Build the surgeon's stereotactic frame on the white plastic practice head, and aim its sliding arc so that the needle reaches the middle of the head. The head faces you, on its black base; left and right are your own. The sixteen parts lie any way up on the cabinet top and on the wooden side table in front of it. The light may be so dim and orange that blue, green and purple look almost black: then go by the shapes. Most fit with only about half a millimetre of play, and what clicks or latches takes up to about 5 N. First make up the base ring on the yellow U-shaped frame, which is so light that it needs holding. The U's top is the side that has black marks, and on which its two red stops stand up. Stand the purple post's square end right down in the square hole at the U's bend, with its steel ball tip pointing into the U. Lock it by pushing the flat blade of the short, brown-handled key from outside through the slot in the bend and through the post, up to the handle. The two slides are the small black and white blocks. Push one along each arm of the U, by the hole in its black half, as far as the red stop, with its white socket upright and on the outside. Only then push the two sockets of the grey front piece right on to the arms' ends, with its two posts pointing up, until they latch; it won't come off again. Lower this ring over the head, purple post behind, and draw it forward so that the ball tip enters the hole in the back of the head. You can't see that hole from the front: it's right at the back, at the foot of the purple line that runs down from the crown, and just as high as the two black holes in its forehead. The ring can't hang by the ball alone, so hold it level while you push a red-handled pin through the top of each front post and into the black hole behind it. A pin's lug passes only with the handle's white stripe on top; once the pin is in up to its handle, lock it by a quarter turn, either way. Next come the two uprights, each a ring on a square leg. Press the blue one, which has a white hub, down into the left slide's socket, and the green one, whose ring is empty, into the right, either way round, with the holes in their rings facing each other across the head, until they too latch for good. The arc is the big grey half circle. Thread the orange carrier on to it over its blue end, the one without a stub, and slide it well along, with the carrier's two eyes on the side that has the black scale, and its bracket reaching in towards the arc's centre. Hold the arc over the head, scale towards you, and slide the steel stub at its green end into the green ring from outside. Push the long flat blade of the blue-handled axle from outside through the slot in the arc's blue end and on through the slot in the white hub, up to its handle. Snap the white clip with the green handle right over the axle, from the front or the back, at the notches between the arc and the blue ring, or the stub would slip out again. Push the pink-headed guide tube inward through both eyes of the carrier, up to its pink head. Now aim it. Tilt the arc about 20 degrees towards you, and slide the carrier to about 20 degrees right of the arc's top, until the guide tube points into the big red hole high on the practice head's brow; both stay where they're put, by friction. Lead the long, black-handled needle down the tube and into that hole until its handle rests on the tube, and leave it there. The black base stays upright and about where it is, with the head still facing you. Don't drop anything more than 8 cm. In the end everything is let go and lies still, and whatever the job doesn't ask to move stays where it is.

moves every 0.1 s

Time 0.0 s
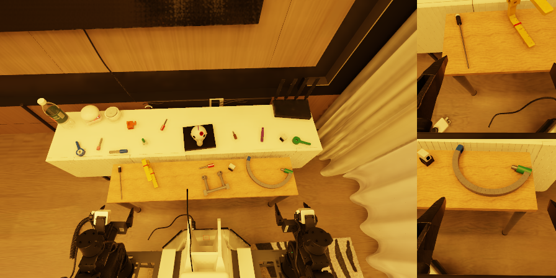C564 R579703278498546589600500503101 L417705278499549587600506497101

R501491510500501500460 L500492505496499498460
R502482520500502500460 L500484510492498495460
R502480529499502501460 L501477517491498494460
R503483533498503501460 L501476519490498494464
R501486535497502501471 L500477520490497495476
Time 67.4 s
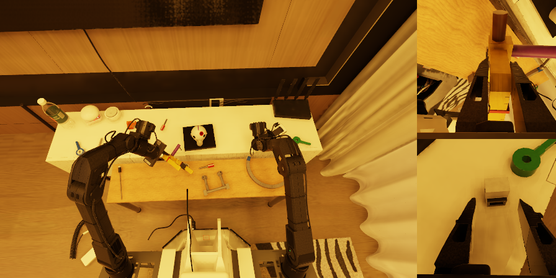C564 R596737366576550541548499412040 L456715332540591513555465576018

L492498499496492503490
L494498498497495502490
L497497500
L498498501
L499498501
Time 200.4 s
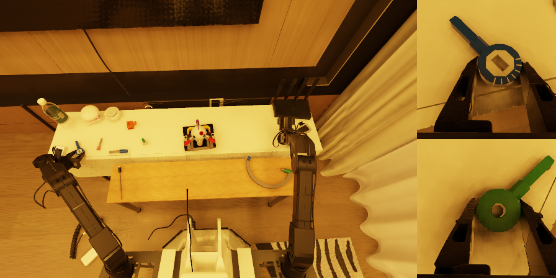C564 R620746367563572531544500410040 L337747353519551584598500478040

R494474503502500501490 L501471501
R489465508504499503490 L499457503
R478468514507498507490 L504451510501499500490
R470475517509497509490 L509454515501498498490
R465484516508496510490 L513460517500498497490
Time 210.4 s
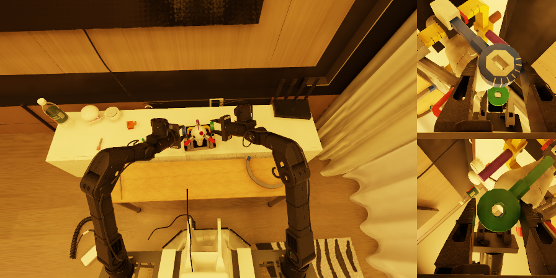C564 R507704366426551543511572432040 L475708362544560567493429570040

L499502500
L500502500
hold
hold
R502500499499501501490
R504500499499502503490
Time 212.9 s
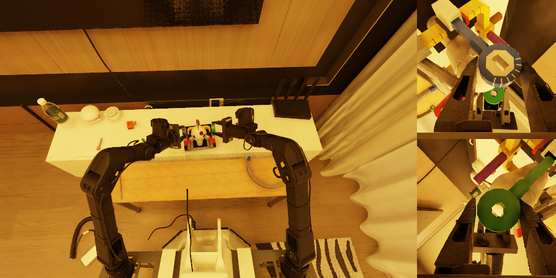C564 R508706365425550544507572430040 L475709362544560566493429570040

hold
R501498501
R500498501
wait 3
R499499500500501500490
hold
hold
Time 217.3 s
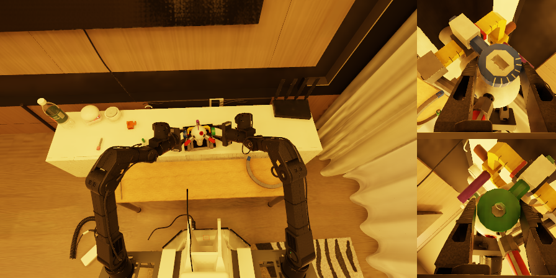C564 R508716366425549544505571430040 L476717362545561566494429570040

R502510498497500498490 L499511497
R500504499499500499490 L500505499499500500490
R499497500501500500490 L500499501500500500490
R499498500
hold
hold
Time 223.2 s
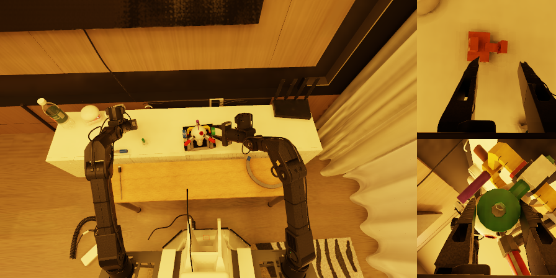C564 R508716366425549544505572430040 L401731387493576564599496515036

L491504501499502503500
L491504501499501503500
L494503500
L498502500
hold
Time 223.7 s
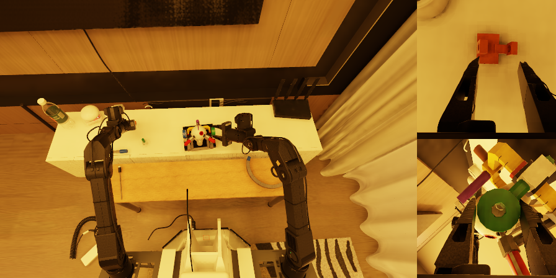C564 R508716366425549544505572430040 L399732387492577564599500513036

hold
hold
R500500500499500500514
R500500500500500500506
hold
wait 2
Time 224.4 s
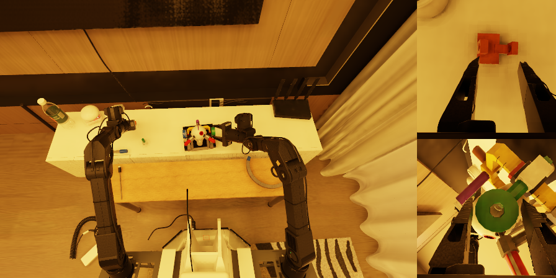C564 R508716366425549544506571430046 L399732387492577563599500513036

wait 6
R500500500500500500506
R500500500500500500506
hold
hold
hold
hold
R502499499
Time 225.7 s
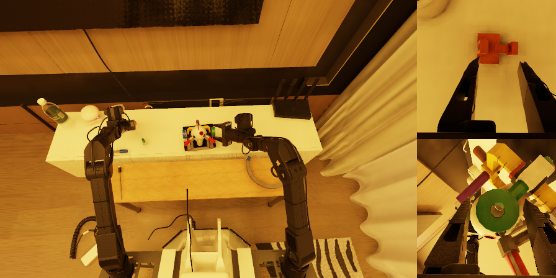C564 R508716366425549544506571430051 L399732387492577563599500513036

R504497498
R507495496
R510492496
R511491496
R511491497
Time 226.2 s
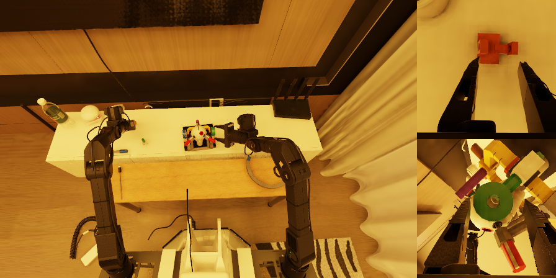C564 R511715363425550544506571430051 L399732387492577563599500513036

R510491496
R511491496
R516495496500500498500
R522499496499500497500
R528507496497500494477
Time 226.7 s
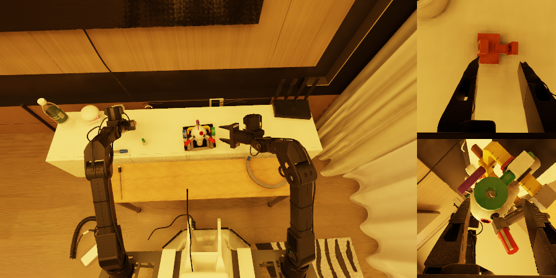C564 R516713362426551544508571430051 L399732387492577563599500513036

R532514496496500492477
R534518495495500491487
R535519494494500491500
R525513496496501494500
R525512496496501494500
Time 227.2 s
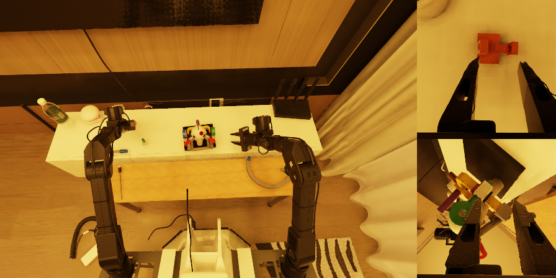C564 R531722359434564538518563425029 L399732387492577563599500513036

R529516493495499493500
R535519491493499492500
R524512495495500495500
R523512494495501496500
R527514491494499494500
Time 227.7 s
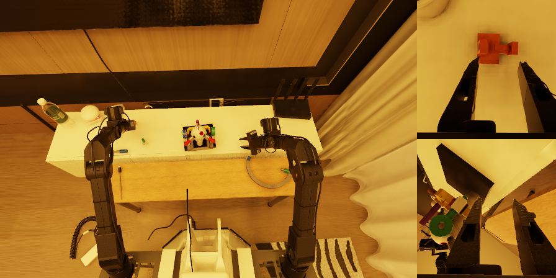C564 R543728354440574531527555421029 L399732387492577563599500513036

R535518488492499493500
R523513493494500496500
R523511491494501496500
R527512487493499495500
R534514484491500495500
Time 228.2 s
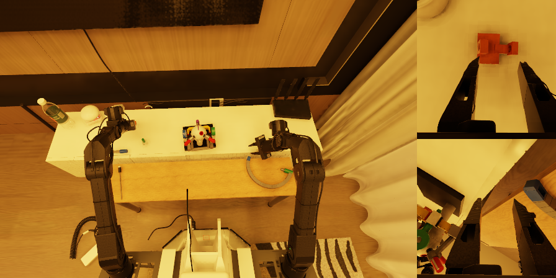C564 R556735348446582521534543416029 L399732387492577563599500513036

R523510490494501497500
R522509488494501497500
R526509483493499497500
R533511478490500497500
R523507487493501498500
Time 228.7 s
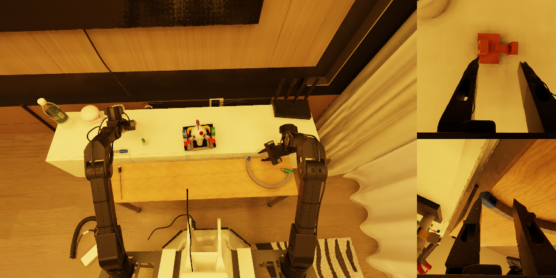C564 R567738341450586511537533413029 L399732387492577563599500513036

R521505486493501499500
R524504480492499499500
R531506475489501498500
R521504485493502499500
R519502483493502501500
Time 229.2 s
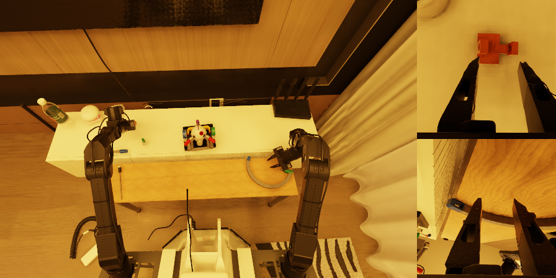C564 R578740332452588500538521410029 L399732387492577563599500513036

R522499476492500502500
R528500471489502501500
R519500483493502501500
R515498483493503502500
R515496479493502504500
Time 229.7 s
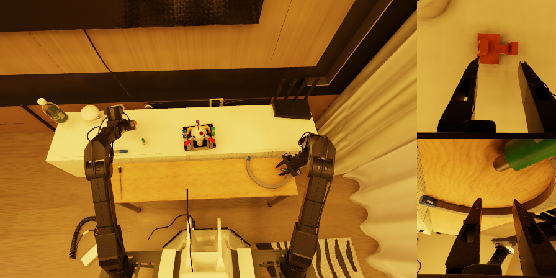C564 R586739321449585489538511408029 L399732387492577563599500513036

R516496477492503504500
R515497482493503503500
R511498486494502502500
R507499488496502502500
R504500489497502502500
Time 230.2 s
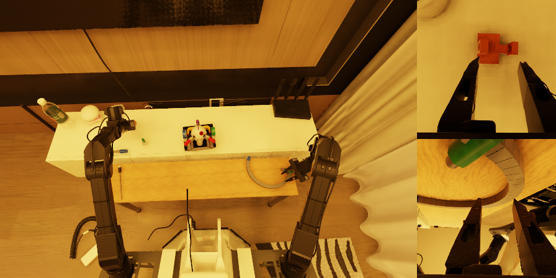C564 R591738314445582483536505407029 L399732387492577563599500513036

R503500490497502502500
R501499490496502503500
R501500491497502503500
R502500491497502502500
R502500491497502502500
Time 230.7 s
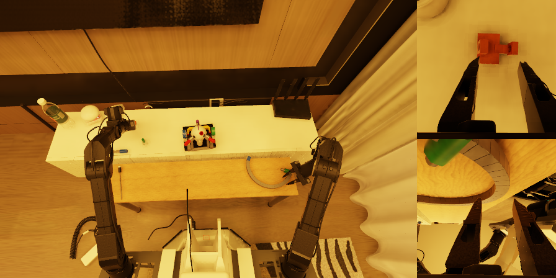C564 R592737311442580481535503406029 L399732387492577563599500513036

R501500494498502502500
R500501497
R500500498
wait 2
R496508498
R491514497499500500500
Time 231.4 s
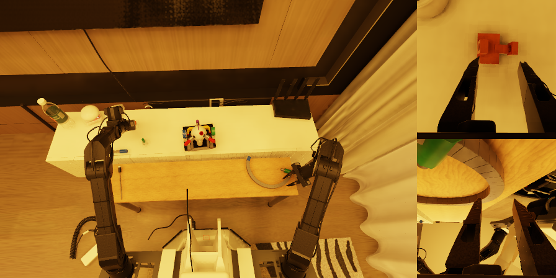C564 R592739309441579481533502405029 L399732387492577563599500513036

R492512497
R491510497
R493510498
R493509497
R493508498
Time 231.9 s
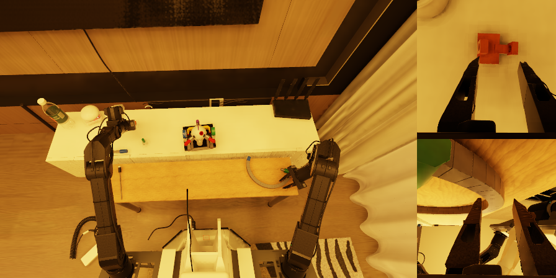C564 R589743308441578481533502406029 L399732387492577563599500513036

R493507498
R493507498
R495505499
R495505499
R495506500
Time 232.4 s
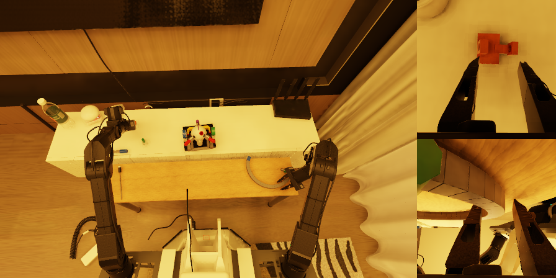C564 R587746307441579481533502406029 L399732387492577563599500513036

R495504499499500500471
R497502500499500500471
R498500500500500500484
R498500500500500501484
R498501500500499500484
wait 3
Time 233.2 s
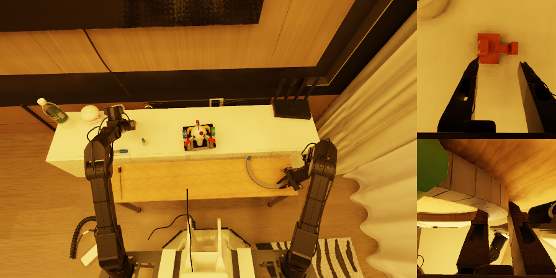C564 R586747307441578480533501406017 L399732387492577563599500513036

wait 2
R500494500 L497511491505500501507
R500488500 L494522482510499502507
R500487500 L494526477506499501500
R501475501502499500490 L497517484
R502464501505498500490 L499503495
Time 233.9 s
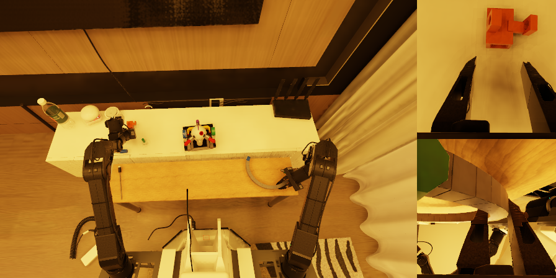C564 R585742305440577478535500406017 L397740381490571570599500514042

R503469503505499499490 L501496501
R503469502510495499490 L501496501
R501466500515491499490 L501497500
R499466498517490498490 L501497500
R498469497517489497490 L501498500
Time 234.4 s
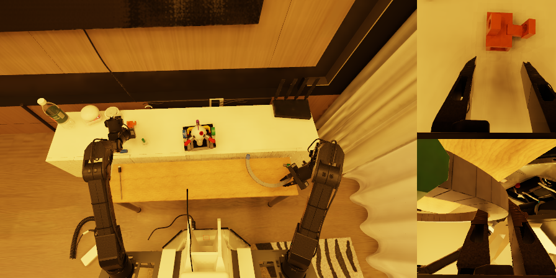C564 R585728305443581485548518414017 L397739382490570571599500514042

R497475497516489497490
R497479498516488497490
R497482499515487496490
R497484499515488496490
R496487500515487496490
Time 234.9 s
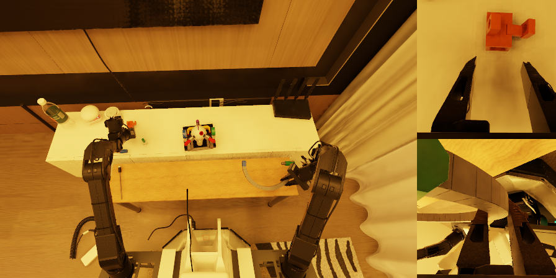C564 R583721304449586494566535433017 L397739381490570571599500514042

R496489500514486496490
R495490501514486495490
R494491502514486495490
R494492503514486495490
R494494505514486495490
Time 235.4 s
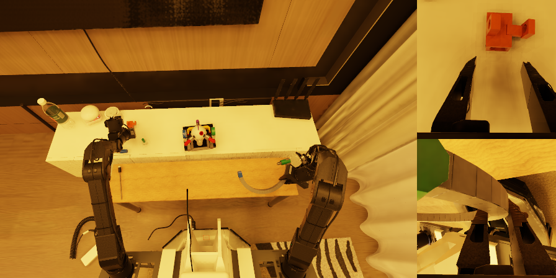C564 R581719305456590502582541460017 L397739381490570571599500514042

R494495506514485495490
R493495507514485495490
R492495509514486495490
R492495510515486495490
R491496512515486495490
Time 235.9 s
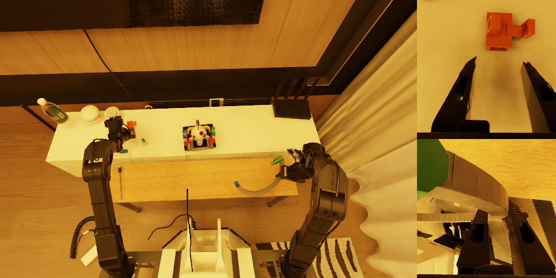C564 R578719309461592511591540488017 L397739381490570571599500514042

R490496513514486495490
R487495515515486496490
R486494517516487496490
R484493519516487496490
R482492520517487497490
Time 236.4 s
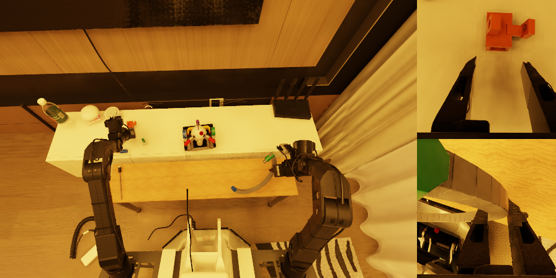C564 R572718318464589527593531521017 L397739381490570571599500514042

R478491522518488498490
R476490522517489498490
R472487522518490500490
R470485523518491501490
R479488514512494501490
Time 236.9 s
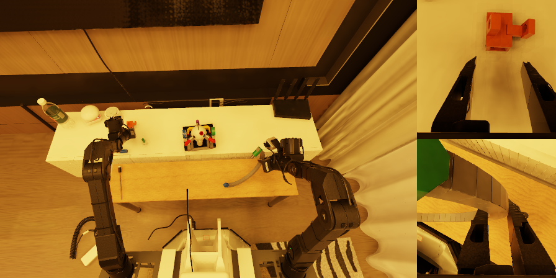C564 R561715328460581544588521542017 L397739381490570571599500514042

R478486513511495503490
R475484515513496503490
R476484515513496503490
R474482513512496505490
R471481512512497506490
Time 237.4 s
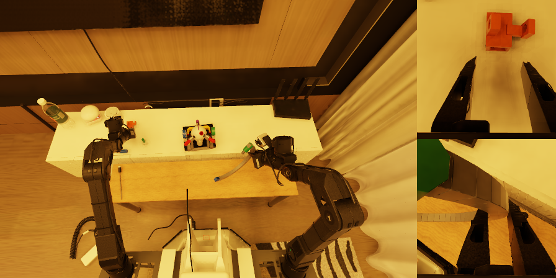C564 R548707335452567557584516552017 L397739381490570571599500514042

R471481512512497506490
R470481509511497507490
R470480508510498508490
R470479507510498508490
R472478505509499509490
